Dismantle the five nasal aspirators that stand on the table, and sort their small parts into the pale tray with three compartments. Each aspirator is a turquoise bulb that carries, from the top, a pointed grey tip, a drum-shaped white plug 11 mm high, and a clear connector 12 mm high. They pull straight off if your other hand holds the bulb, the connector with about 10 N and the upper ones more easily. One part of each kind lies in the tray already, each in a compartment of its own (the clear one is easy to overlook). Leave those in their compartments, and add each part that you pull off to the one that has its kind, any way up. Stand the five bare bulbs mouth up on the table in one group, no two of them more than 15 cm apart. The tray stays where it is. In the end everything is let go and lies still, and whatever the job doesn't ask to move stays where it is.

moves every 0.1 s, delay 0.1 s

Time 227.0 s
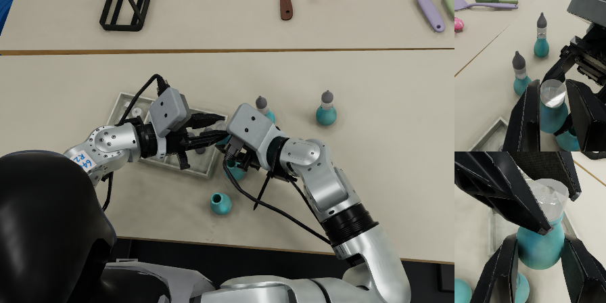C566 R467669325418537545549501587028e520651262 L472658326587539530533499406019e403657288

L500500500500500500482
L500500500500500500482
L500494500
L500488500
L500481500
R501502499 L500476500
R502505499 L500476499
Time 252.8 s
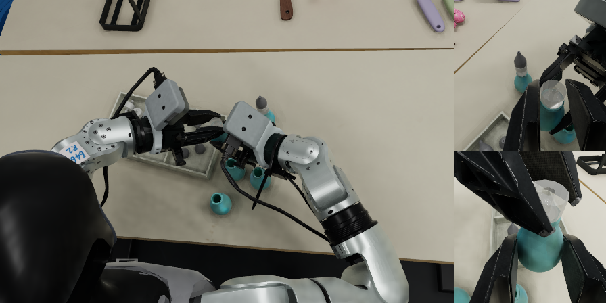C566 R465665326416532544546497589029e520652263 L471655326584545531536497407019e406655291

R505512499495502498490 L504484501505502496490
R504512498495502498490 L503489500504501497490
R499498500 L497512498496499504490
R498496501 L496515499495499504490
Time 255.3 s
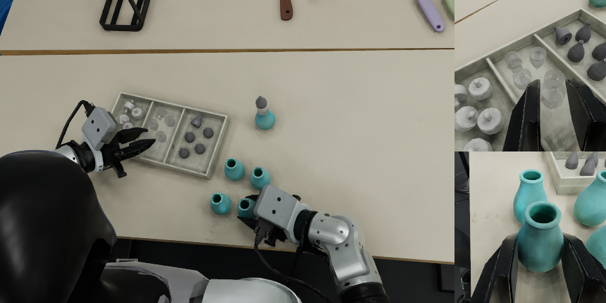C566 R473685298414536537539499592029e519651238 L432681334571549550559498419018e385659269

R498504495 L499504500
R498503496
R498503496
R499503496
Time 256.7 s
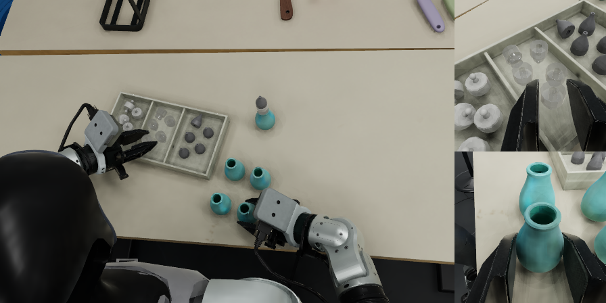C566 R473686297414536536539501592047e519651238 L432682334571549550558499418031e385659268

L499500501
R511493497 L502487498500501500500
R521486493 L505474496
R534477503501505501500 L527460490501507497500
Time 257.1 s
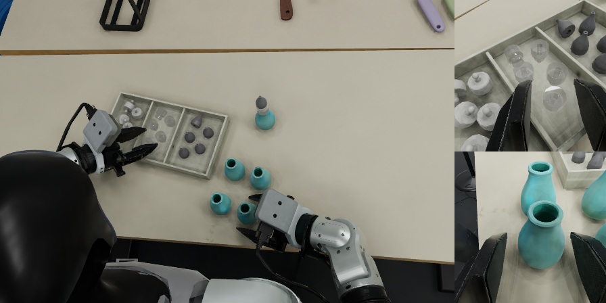C566 R476685295414538535538502592050e520649237 L431680333570551550558499418033e385659270

R541473516502510501500 L547452486503511495500
R538480542502519501506 L558452482503514494500
R533489560501526501506 L562456478502516495500
R528497572500529501500 L557463478501515495500
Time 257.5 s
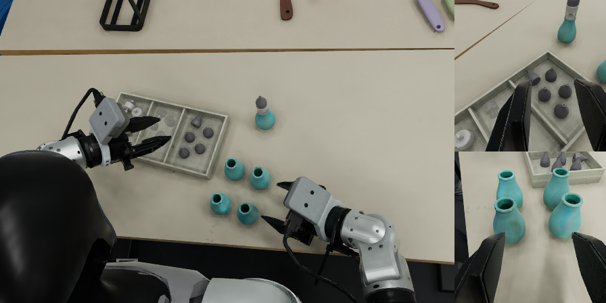C566 R488678306421536550553500584055e522647239 L449662329580543542546500411033e389658277

R528501571499530501500 L551467480501513496500
R513510561498523500500 L537478485500509498500
R498517550497515500500 L527484489500507499500
R491518534498507499500 L513494493499504501500
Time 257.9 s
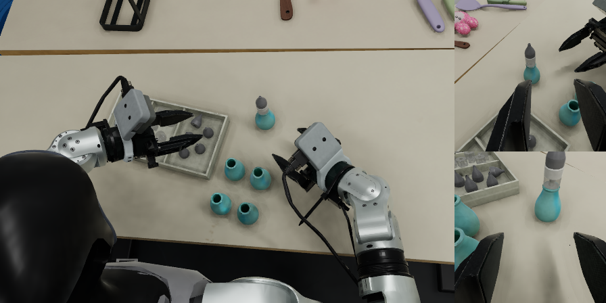C566 R493678326436534569573501568055e521651249 L461653324586538534537499407033e397657285

R492517521498504498500 L508497496
R498510509 L504499497
R500504505 L504498498
R502500503 L504498498
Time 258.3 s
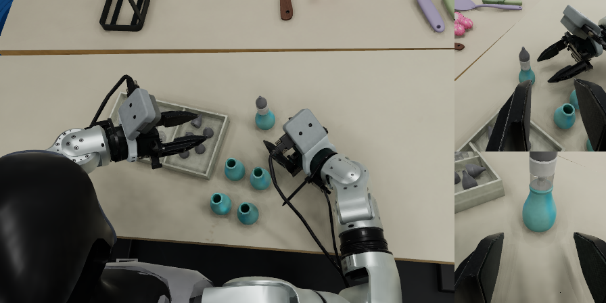C566 R490683333439536570576502565055e518655256 L463653323586539532535498406033e399657287

R502499504 L504498498
R502498504 L503498498
R502498504 L502499499
R501498503
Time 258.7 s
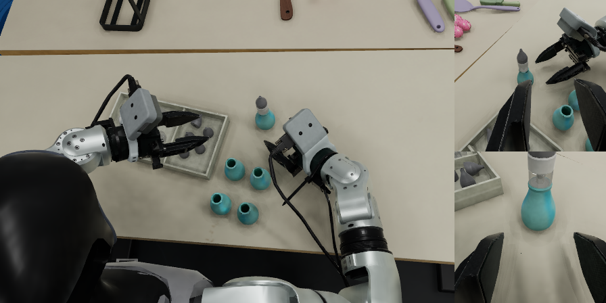C566 R490683333439537570576502565055e518655256 L464652323587539531534499406033e399656287

R501498502
hold
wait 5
R493503507
R485506515
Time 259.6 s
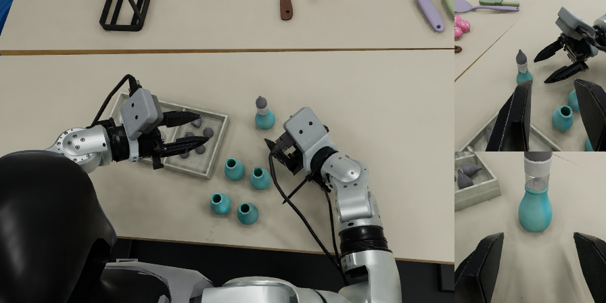C566 R490683335440536571577501564055e517656258 L464652323587539531534499406033e399656287

R481511518
R482515516
R486514511498499499494
R490511508498499499494
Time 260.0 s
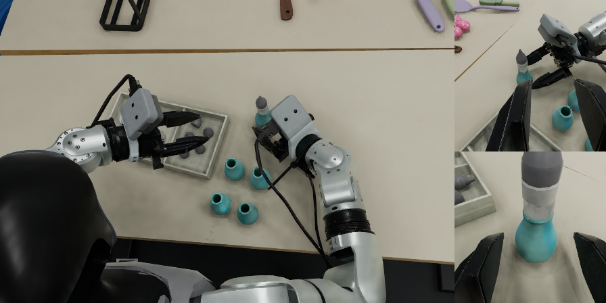C566 R484685342440536571577501564053e514657263 L464652323587539531534499406033e399656287

R495507503499499499460
R496504500499499500460
R498502499500500500464
R498502499500500500469
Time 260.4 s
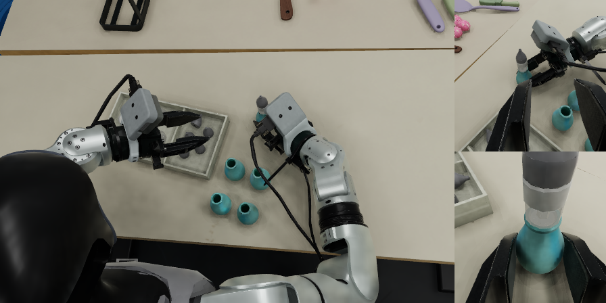C566 R483686343440536571576501565031e512658265 L464652323587539531534499406033e399656287

R498501499500500500471
R498501498499499500471
R498488498499499500471
R498474498
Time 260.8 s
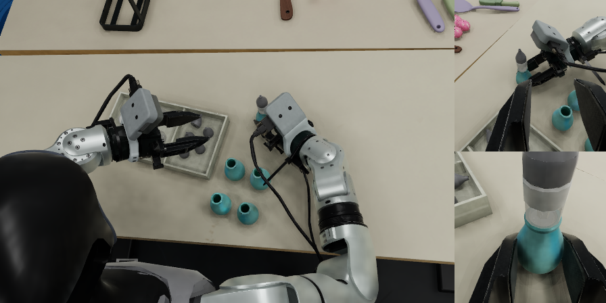C566 R483686343440537571577501564029e513657265 L464652323587539531534499406033e399656287

R488461487500492500490
R477455475501485501490
R466466461500478501490 Le495498500
R461476455500474502490 Le494497500
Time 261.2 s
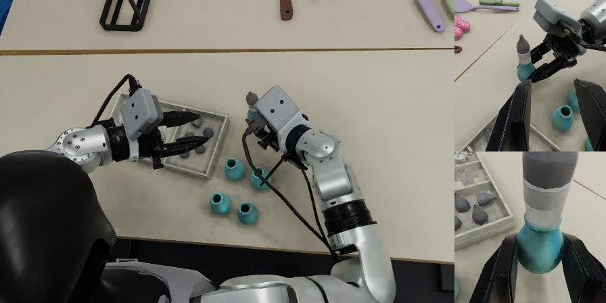C566 R477673336431538561566500575029e517654264 L464652323586539531534499406033e399656288

R468486463500478502490 L507500501
R477491473500484502490 L513500504
R488495486500492501490 L517500508
R495497493500496501490 L518502510
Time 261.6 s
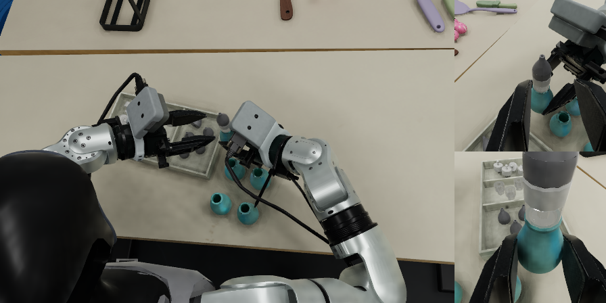C566 R467670326419537546549500587029e519652262 L468652323587539529532498405033e401655289

R499498498 L514502509
L510502507
L505501505
L501500504
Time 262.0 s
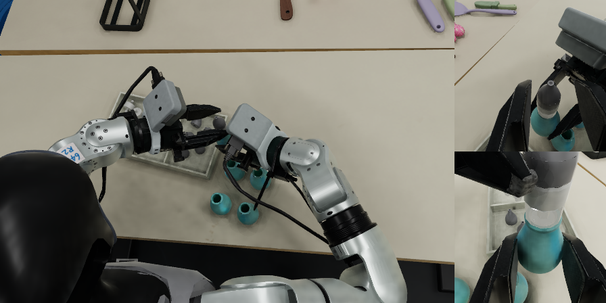C566 R467670325419537545548500588029e519652262 L472652325587540529533498406033e404655291

L499500502
L499499502
L499499502
hold
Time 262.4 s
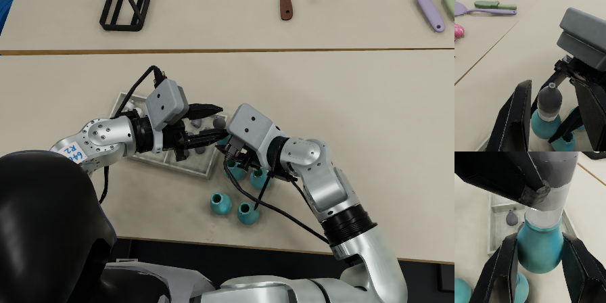C566 R467670325418537544548501588029e519652262 L473652325587540529533498406033e405655291

L499501501501499500495
L499503501501499500495
L499502501501500500469
L499503500500500500472
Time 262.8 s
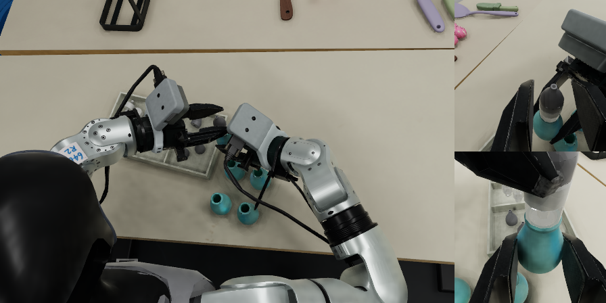C566 R467670325418537544548501588029e519652262 L473652326587539531533500406023e405655291

L498504499499500500485
L498504500499499500485
L498504499498500500485
L499499499
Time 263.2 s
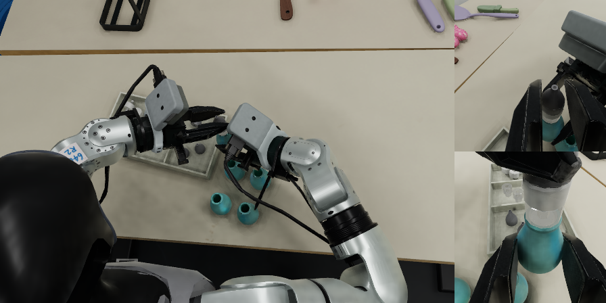C566 R467669325418537544548501588029e519652262 L473652326587538531533500406016e404654291

L499495500
L498490500
L499485500
L500484501
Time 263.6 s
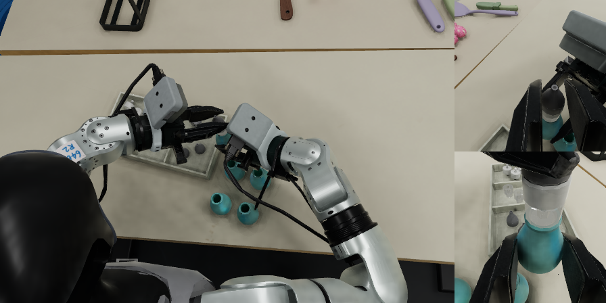C566 R467669325418536544547501588029e519652262 L472651326587540530533498406016e405654292

L500484501
L487492496501499500490
L474497492
L468521490501497502490
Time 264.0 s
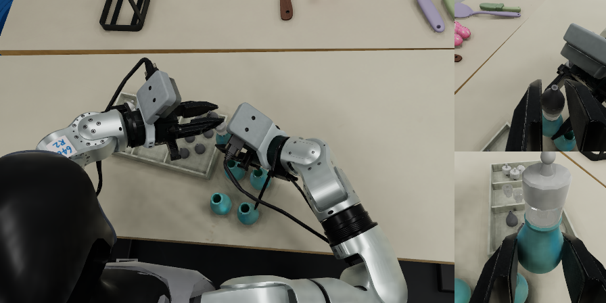C566 R467669325418536544548501588029e519652262 L468648325586540532535499406016e403654291

L468545492498494504490
L475556493499493504490
L478558496500493505490
L485553497501495504490e482508465
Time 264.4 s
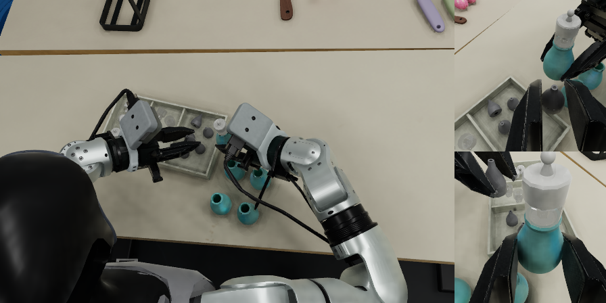C566 R467669325418536544548501588029e519652262 L458665323581546536543497410016e393659281

L489549500501496503490
L495536500501499502490
L499526500
L500513499
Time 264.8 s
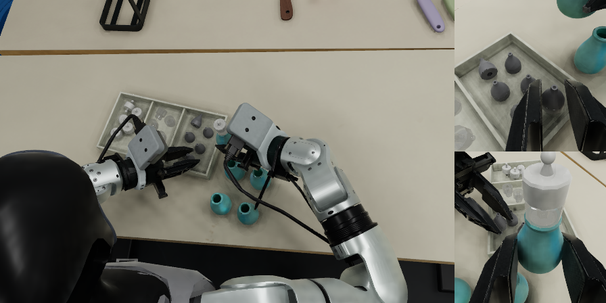C566 R467669325418536544548501588029e519652262 L454681323577549540546499411016e389661272

L500507498
L501502498
L500501498
L501501498
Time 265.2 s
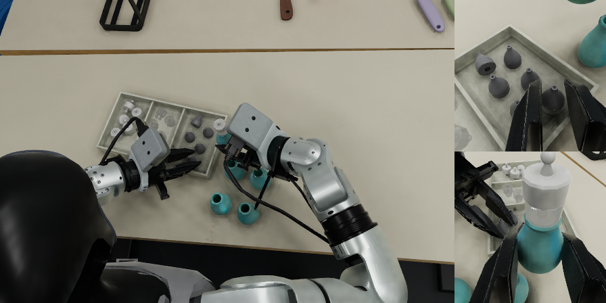C566 R467669325418536544548501588029e519652262 L454683323577549540546500411016e389661271

L501500498
L501500498
hold
hold
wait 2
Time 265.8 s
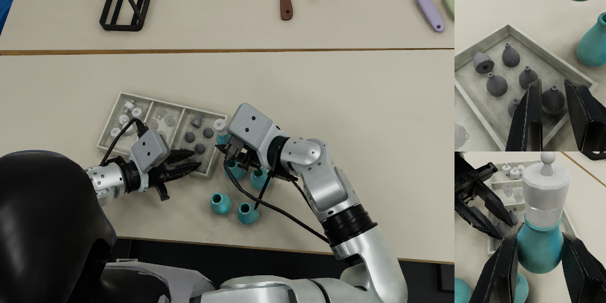C566 R467669325418536544548501588029e519652262 L454683323577550540546500411016e389661271

hold
hold
L500500500499500500518
L500500500499500500518
L499500500500499500514
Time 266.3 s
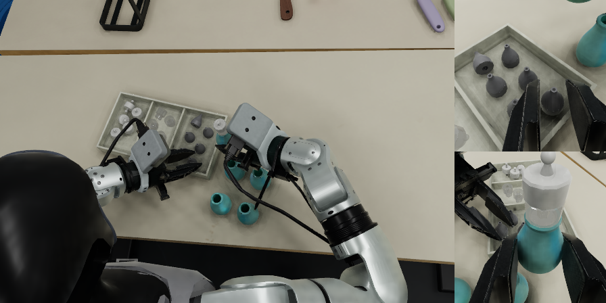C566 R467669325418536544548501588029e519652262 L454683323577550540546500411025e389661271

L500498501
L501482500501501499500
L501466499
L512442500503507495500
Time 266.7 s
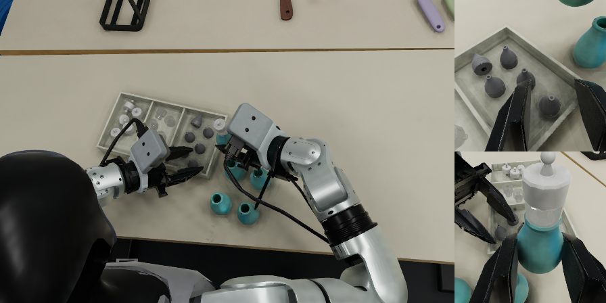C566 R467669325418536544548501588029e519652262 L454679322578549539545499411033e390660273

L522427500505511492500
L534439505504510492500
L540458508501507494500
L534483512499503498500
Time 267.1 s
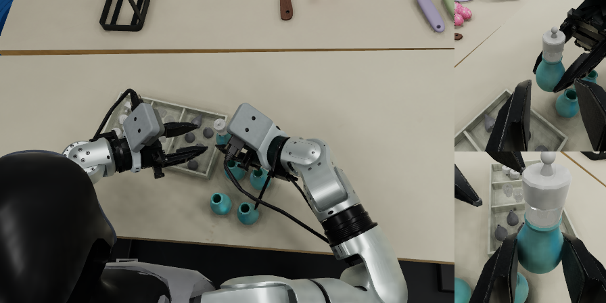C566 R467669325418536544548501588029e519652262 L466656323587538532534500406033e395657284

L526498512
L513503509
L506501507
L501498505
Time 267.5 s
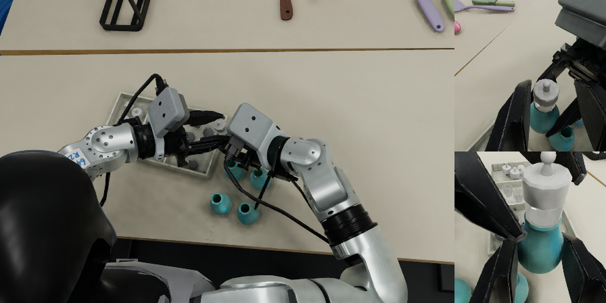C566 R467669325418536544548501588029e519652262 L472656324587539529533497405033e402656289

L501497505
L500496505
L501496505
L501497503
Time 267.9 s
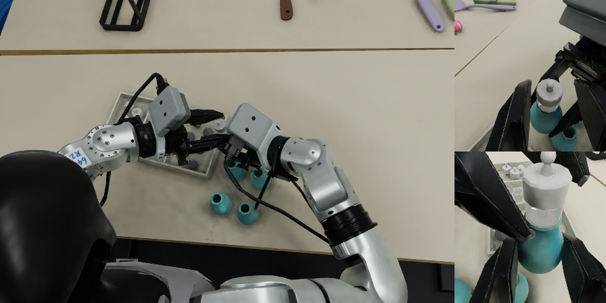C566 R467669325418536544548501588029e519652262 L472656325587539530533498406033e402656289

L500499502
hold
hold
hold
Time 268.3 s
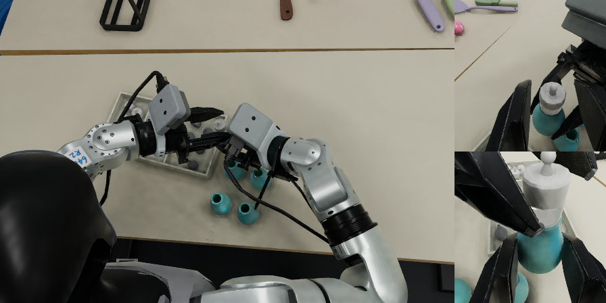C566 R467669325418536544548501588029e519652262 L472656325587539530533499406033e402656289

hold
L500500500500500500467
L500500500500500500467
L500500500500500500481
L500500500500500500482
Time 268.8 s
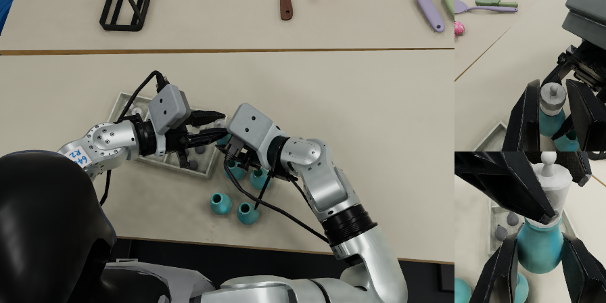C566 R467669325418536544548501588029e519652262 L472656325587539530533499406019e403655290

L500500500500500500482
L500500500500500500482
L500494500
L500489500
L499484500
L499479501
R501503499 L500479501
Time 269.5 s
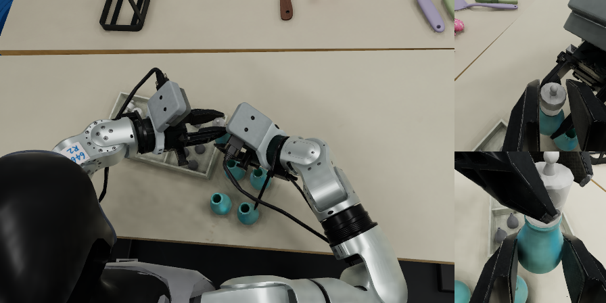C566 R467669325418536544547500588029e519652262 L472653326586541530533499406019e404654291

L499486500
L481496498499499500490
L463499498499498500490
L445514501499492501490
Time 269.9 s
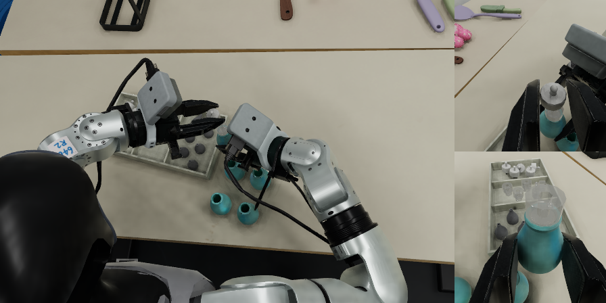C566 R467670325418537544548501588029e519652262 L469649327586540532535500406019e402653292

L436528505498487502490
L432535509498483502490
L432535511499482502490
L431534513500482502490
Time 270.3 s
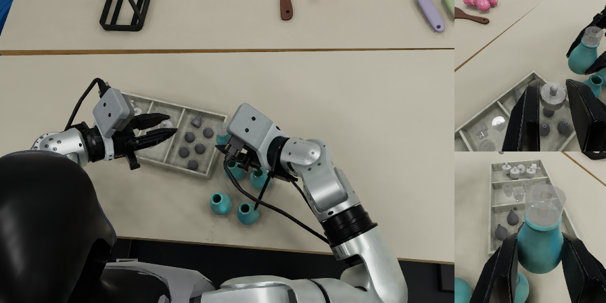C566 R467669325418537544548501588029e519652262 L447660329579544543549498413019e388655280

L429535515500481503490
L436539513499483503490
L444540511499485503490
L465537506499491503490
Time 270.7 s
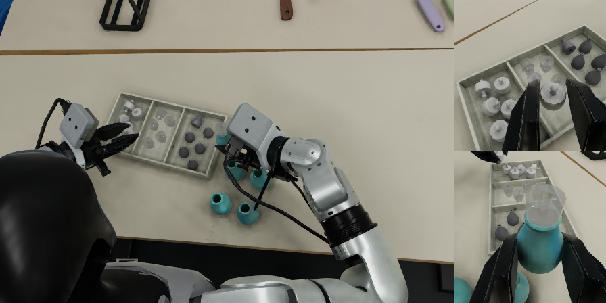C566 R467669325418537544548501588029e519652262 L423675335566548559567498426019e381657266

L482531502499495503490
L494520498
L497513495
L497507494
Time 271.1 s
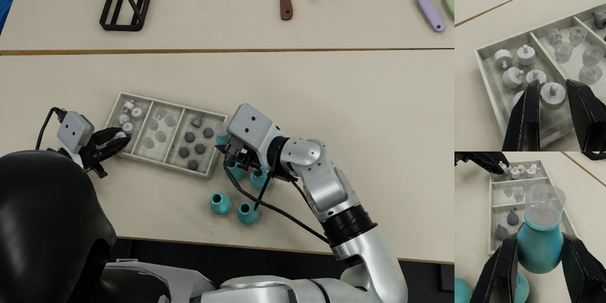C566 R467669325418537544548501588029e519652262 L419681336562548562570500429019e382658263

L497506494
L497506494
L497506495
L498503497
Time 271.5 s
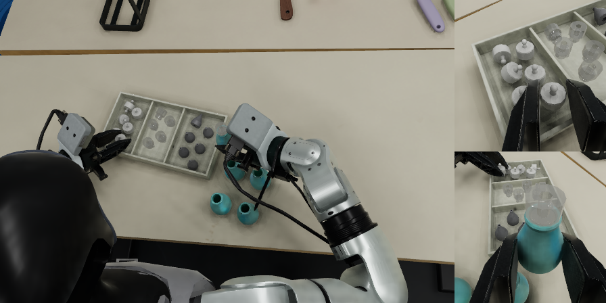C566 R467669325418537544548501588029e519652262 L419682335562549561570499429019e381658263

L498501499
hold
hold
hold
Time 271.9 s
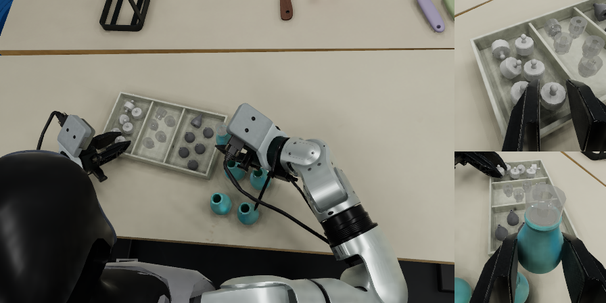C566 R467669325418537544548501588029e519652262 L418682335562550561571499429019e381658262

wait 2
L500500500500500500515
L500500500500500500515
L500499500500500500512
hold
L505486497500502499500
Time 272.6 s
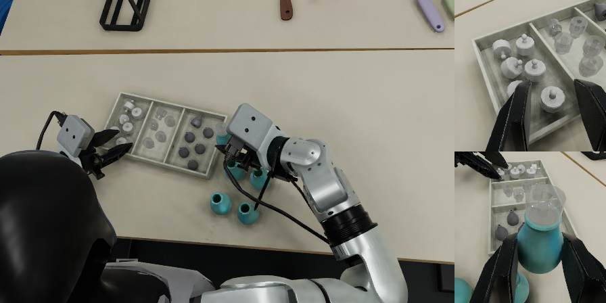C566 R467669325418537544548501588029e519652262 L418682335562550561571500429033e381657262

L511473493500504499500
L536466488501511497500
L558466485503516496500
L573467483504520495500
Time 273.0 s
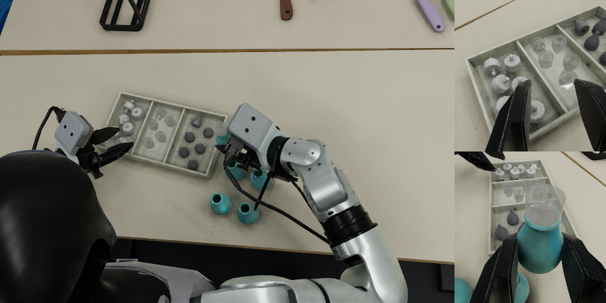C566 R467669325418537544548501588029e519652262 L427672332568547556563500423033e381657266

L578470479503522495500
L577471479502522495500
L577474478501522496500
L567483488500516498500
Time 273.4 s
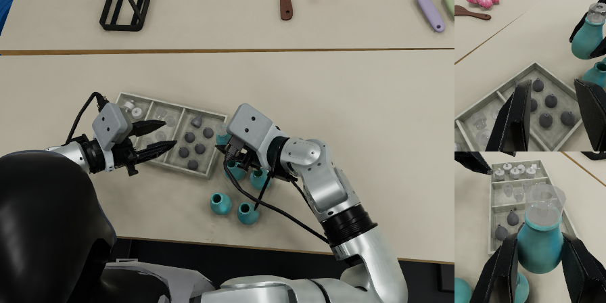C566 R467669325418537544548501588029e519652262 L453661325583539539542500409033e389658277

L560492497499510500500
L543502505498505501500
L531504508
L516503507
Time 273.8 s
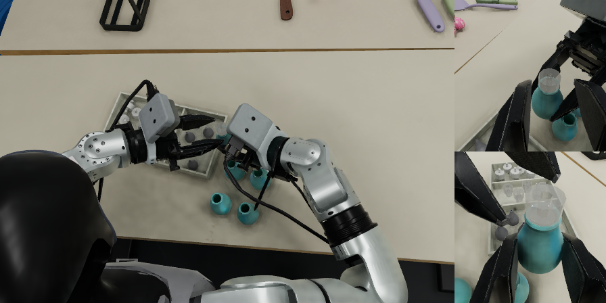C566 R467669325418537544548501588029e519652262 L470659325587539530534498406033e400658286

L510498503
L505497501
L505496501
L505495501
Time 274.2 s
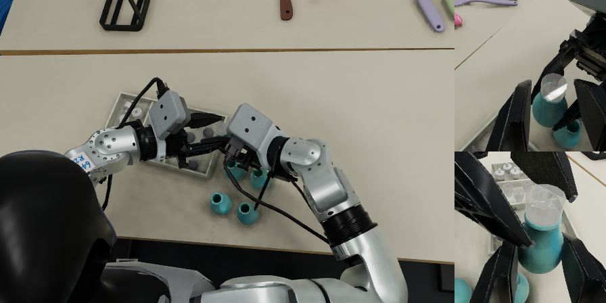C566 R467669325418537544548501588029e519652262 L471660325587540530534497406033e401658287

L504495501
L503497500
L502498500
hold
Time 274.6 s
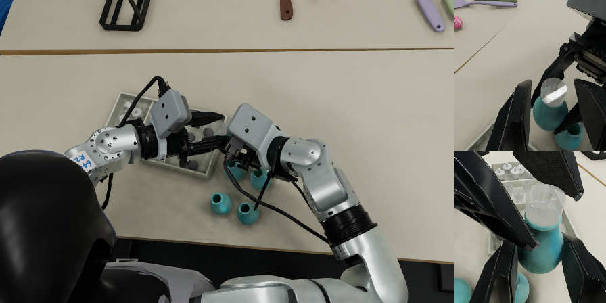C566 R467669325418537544548501588029e519652262 L472659325587540530533499406033e402657288

hold
hold
hold
L498501501500500500495
L497502503500500500495
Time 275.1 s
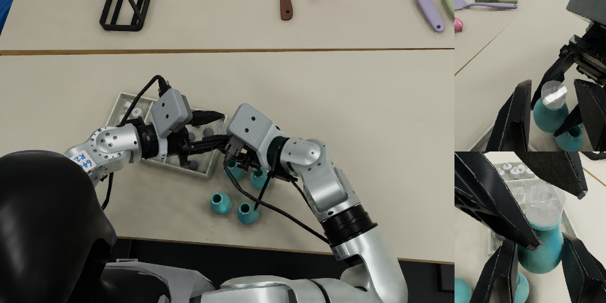C566 R467669325418537544548501588029e519652262 L472659326587539530533499406031e402657288

L498501502500500500469
L498501502500499500471
L497501502500499500482
L497501502500499500482
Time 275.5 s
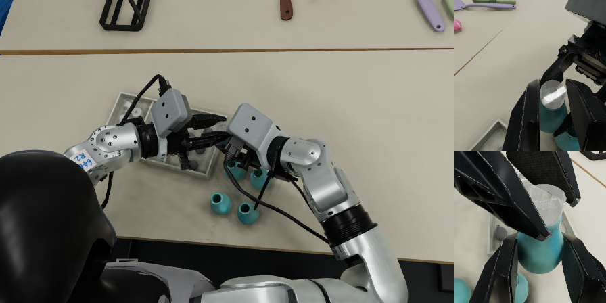C566 R467669325418536545548501588029e519652262 L472659325587539529532499405019e402657288

L497501502500499500482
L497495502
L497489503
L496483503
R501502500 L497477504
R503505500 L498477503
R504507500497502498490 L499477504503499498490
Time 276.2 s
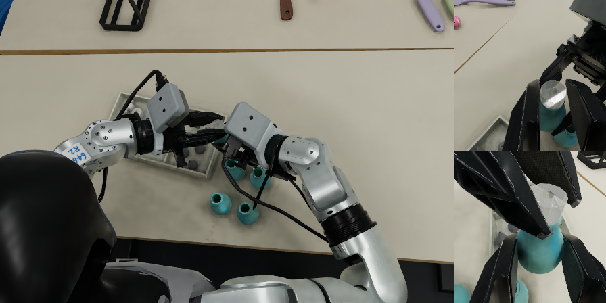C566 R466667325417533544546499589029e519652263 L471657325586543528532496405019e403655290

R504509500497502498490 L500479504505499497490
R505510500496503498490 L501481504505499496490
R506511500496503497490 L501483504506499496490
R506511500496503497490 L502483504506500496490
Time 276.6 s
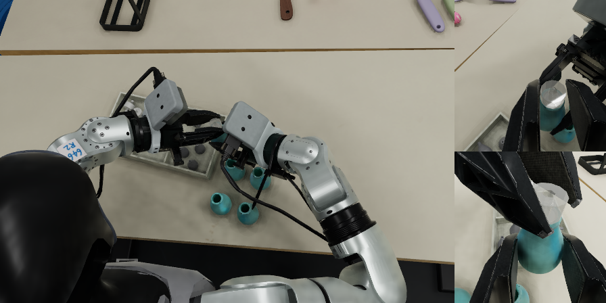C566 R465666325416532544546498589029e519652263 L470655325585544528533495406019e403654291

R506512500496503497490 L502483504506500496490
R506512500496503497490 L502484504505500496490
R506512499495502497490 L502485504505500496490
R506514498495502497490 L502487503504500497490
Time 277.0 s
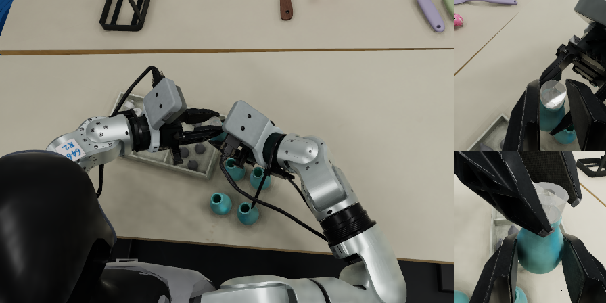C566 R465665326416531545546497589029e519652262 L470654326586543529534496406019e404654292

R506515497494502497490 L502490502503500498490
R502506499 L500506498
R498493502503499501490 L498519495493501505490
R498494502 L499515496495501503490
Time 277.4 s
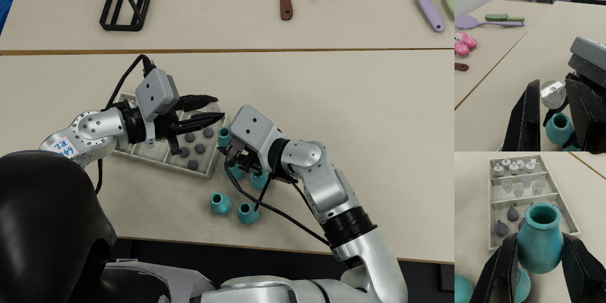C566 R467671325419538545549502587029e519652262 L471647328588536532534502406019e404653293

R499496501 L499512497496500502490
R499497501 L499508498497500501490
L499505499
L500502500
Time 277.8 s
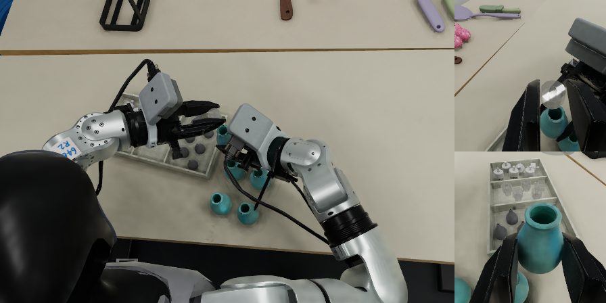C566 R467670325419537545549501587029e519652262 L471650327587539531533500406019e404653292

L499501500
hold
hold
hold
